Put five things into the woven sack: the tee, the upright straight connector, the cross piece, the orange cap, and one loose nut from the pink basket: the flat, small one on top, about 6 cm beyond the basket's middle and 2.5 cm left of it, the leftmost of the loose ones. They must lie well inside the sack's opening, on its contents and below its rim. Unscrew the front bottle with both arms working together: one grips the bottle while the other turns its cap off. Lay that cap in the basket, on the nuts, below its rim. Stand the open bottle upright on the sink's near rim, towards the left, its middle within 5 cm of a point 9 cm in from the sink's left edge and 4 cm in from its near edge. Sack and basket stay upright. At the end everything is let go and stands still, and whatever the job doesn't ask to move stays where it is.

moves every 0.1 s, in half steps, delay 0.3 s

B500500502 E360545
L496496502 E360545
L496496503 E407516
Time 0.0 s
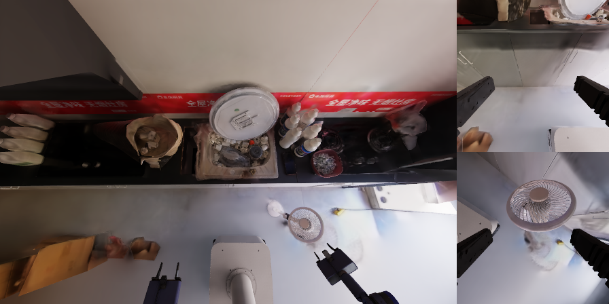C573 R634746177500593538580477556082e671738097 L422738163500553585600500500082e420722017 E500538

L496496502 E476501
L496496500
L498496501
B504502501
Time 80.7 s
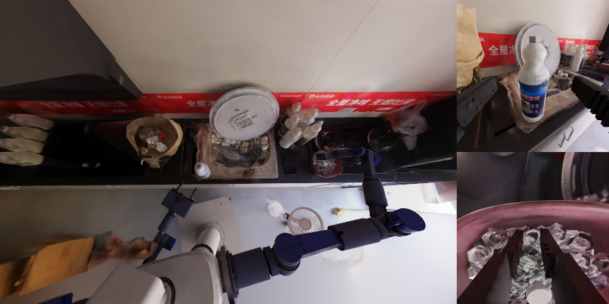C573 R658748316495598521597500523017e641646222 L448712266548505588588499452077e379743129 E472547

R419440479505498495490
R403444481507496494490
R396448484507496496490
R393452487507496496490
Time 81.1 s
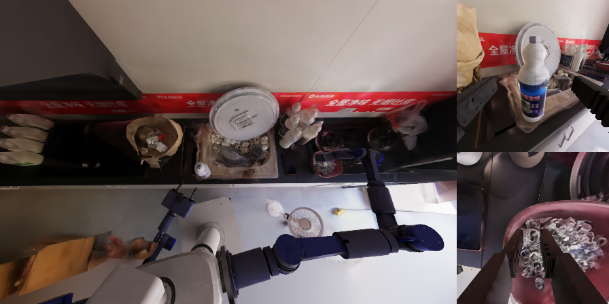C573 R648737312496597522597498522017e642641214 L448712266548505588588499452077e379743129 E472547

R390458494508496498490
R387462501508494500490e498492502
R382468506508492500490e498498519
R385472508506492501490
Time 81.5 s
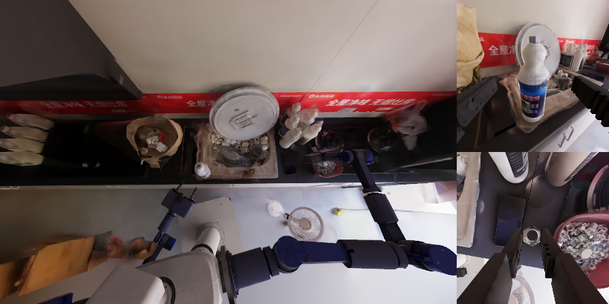C573 R624726309498596527597495524017e643638206 L448712266548505588588499452077e379743129 E472547

R383472510507492503490
R380472513507492505490
R380472513507492505490
R380472513507492503490
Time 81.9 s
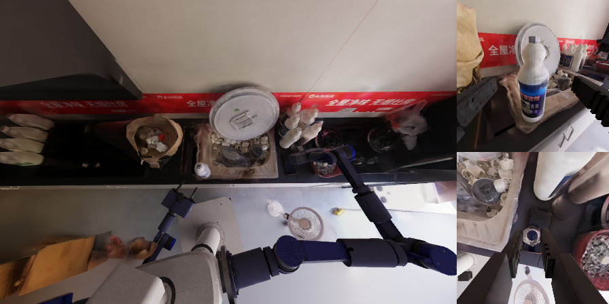C573 R603719310497595532596494527017e642638209 L448712266548505588588499452077e379743129 E472547

R379472511507492503490
R377472512507490505490
R378472513507490505490
R377472512507492503490
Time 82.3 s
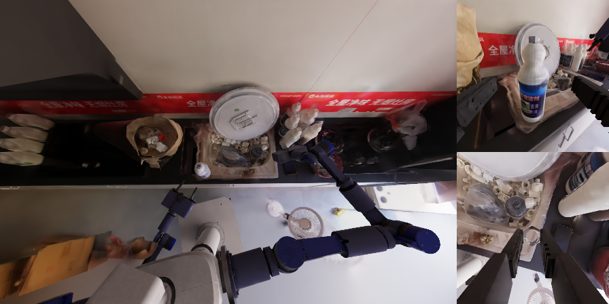C573 R574712313492592537595495532017e640646224 L448712266548505588588499452077e379743129 E472547

R378472512507494503490
R376470512507494503490
R375470508502496502490e401564623
R377470508498500500490e379562624
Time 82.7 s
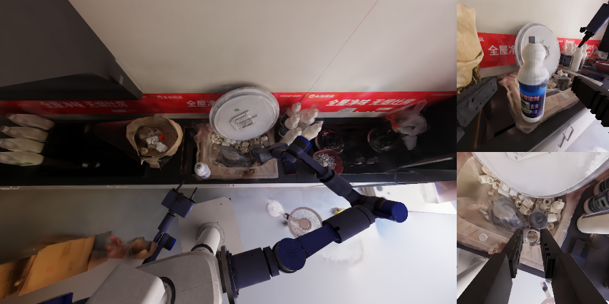C573 R548706315488590541593496536017e631655245 L448712266548505588588499452077e379743129 E472547

R376472506492504500490
R374468504489506498490
R373468503489508498490
R375468502489508496490
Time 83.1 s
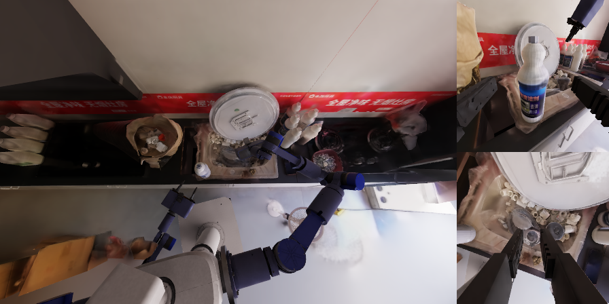C573 R525700317487589543593496537017e614666267 L448712266548505588588499452077e379743129 E472547

R375468502489508496490e346488554
R375468502489508498490e351480538
R377468502489508496490
R379468501489510496490
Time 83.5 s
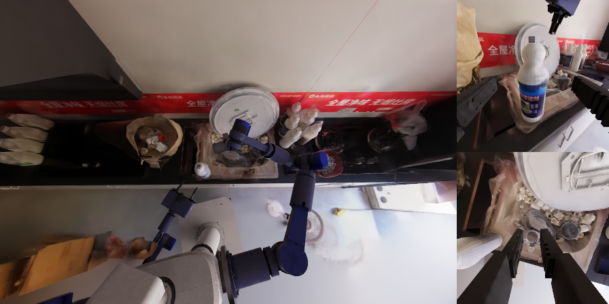C573 R496692318492593535596498529017e578665286 L448712266548505588588499452077e379743129 E472547

R379466501489510498490
R381464501489508498490
R385454502491506498490
R389446501493504497490
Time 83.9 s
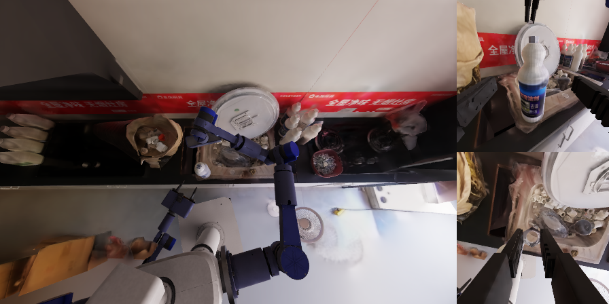C573 R473686319496596528597498523017e550660291 L448712266548505588588499452077e379743129 E472547

R394448502
R394450502
R400478502
R404506504
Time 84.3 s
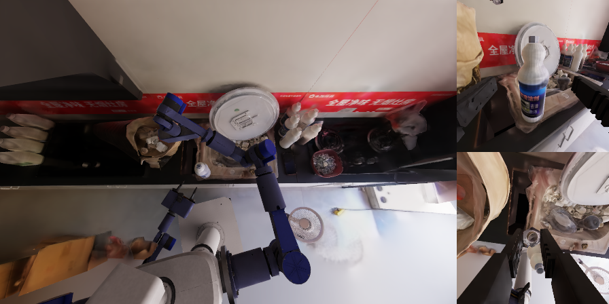C573 R446676320500598521598497517017e520646286 L448712266548505588588499452077e379743129 E472547

R419540506
R431566505
R450574507
R467574508
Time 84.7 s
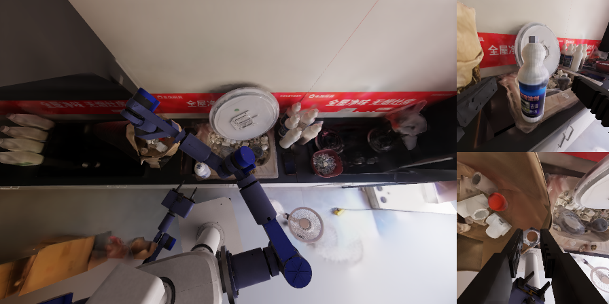C573 R425674322499598521598497517017e500635274 L448712266548505588588499452077e379743129 E472547

R479560507
R486548503
R492530502
R496516501
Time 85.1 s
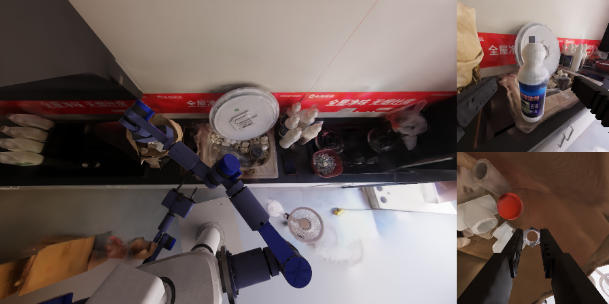C573 R415688324499598522598497517017e489636266 L448712266548505588588499452077e379743129 E472547

R498508500500500500514
R500502500500500500510e503508505
hold
hold
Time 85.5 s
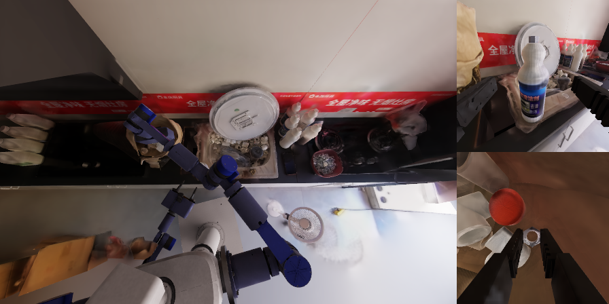C573 R414694325500598521598497517019e488638265 L448712266548505588588499452077e379743129 E472547

hold
hold
hold
hold
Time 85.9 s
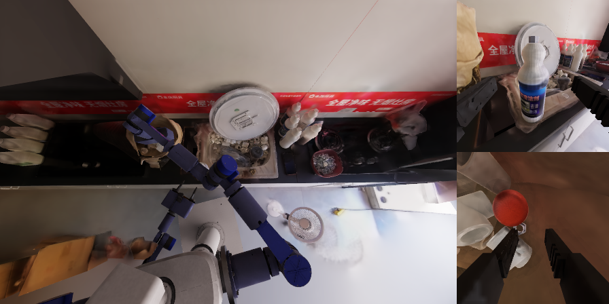C573 R413694324499598522598497517027e488639265 L448712266548505588588499452077e379743129 E472547

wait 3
R502492500
R504484499
R512460497
R522440497
R543424490
R560414484
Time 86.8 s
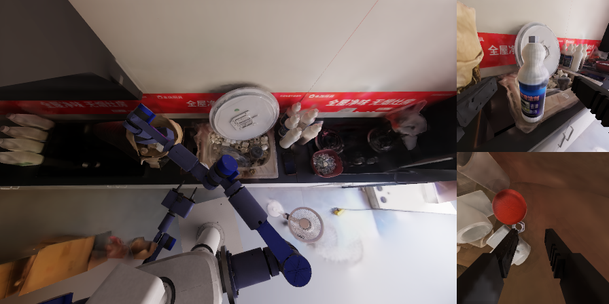C573 R414693324500598521598497517027e488639265 L448712266548505588588499452077e379743129 E472547

R566430485
R563444481
R550462484
R535480490
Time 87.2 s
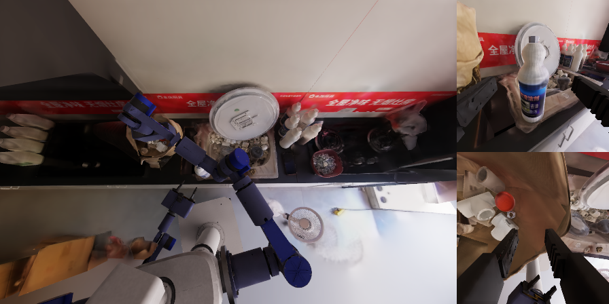C573 R423675321499598521598497518027e498636273 L448712266548505588588499452077e379743129 E472547

R516492496
hold
hold
hold
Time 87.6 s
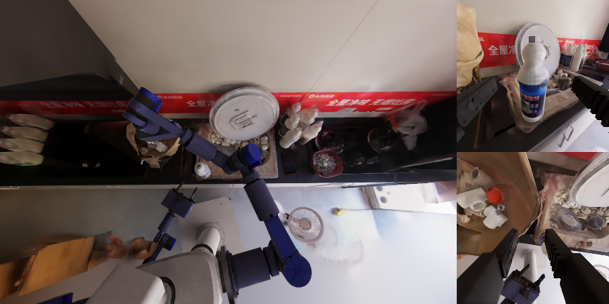C573 R432668318499598521598497518027e506637279 L448712266548505588588499452077e379743129 E472547

hold
hold
hold
hold
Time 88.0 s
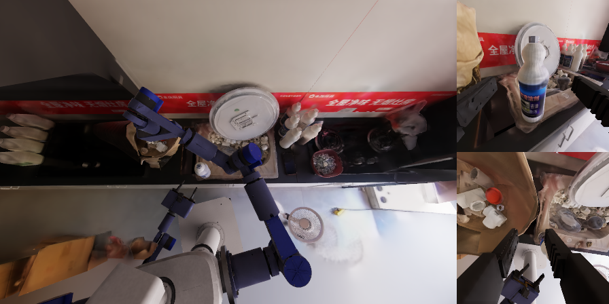C573 R433667318499598522598497518027e507637279 L448712266548505588588499452077e379743129 E472547

hold
hold
hold
hold
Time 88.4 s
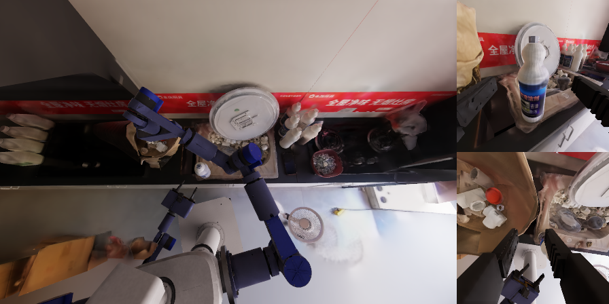C573 R433667318499598522598497518027e507637279 L448712266548505588588499452077e379743129 E472547

hold
hold
hold
hold
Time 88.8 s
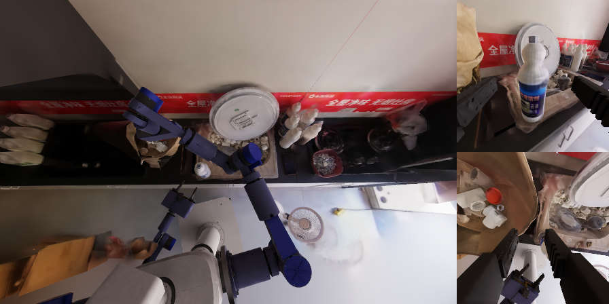C573 R433667318499598522598497518027e507637279 L448712266548505588588499452077e379743129 E472547

done
